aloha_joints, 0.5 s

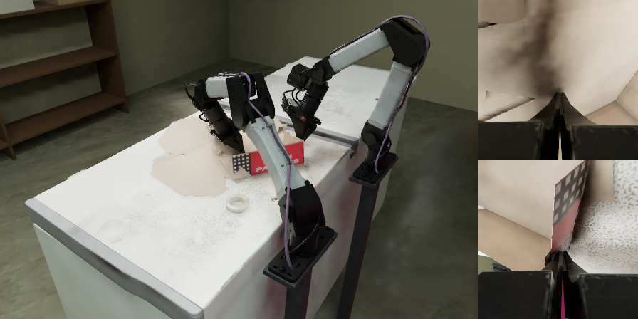R joints 1 78 43 -39 -24 30, 226 -141 58, 23 41 -89, -37 -81 -46, 0. L joints -25 148 130 -73 29 1, 378 -37 18, -22 -43 -88, -39 -79 48, 0. Camera -284 844 651, 52 -68 -52, -80 -60 0
[-0.436, 2.580, 2.269, -1.280, 0.502, 0.024, 0.00, 0.022, 1.368, 0.742, -0.687, -0.412, 0.516, 0.00]

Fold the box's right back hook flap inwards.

[-0.437, 2.589, 2.275, -1.282, 0.488, 0.025, 0.00, -0.284, 1.587, 0.945, -0.798, -0.520, 0.227, 0.17]
